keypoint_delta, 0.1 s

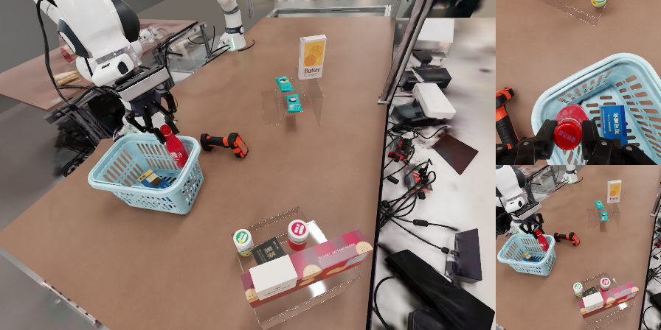R -289 395 494, 20 97 -15, -66 2 -75, 27. Camera 643, -9 75 66, 99 13 0

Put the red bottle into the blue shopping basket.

R500541492482499471518497511
